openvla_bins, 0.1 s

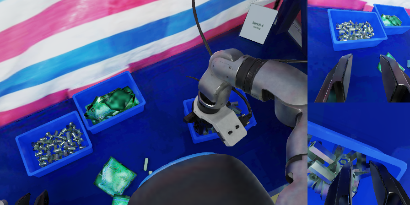R 114 60 774, 1 55 84, -78 53 -34, 20. L -218 174 620, 8 -60 80, 93 -24 -27, 34. Camera 768, 0 -39 -92

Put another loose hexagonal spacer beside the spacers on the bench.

128 128 128 128 129 128 45 128 128 128 128 128 128 107
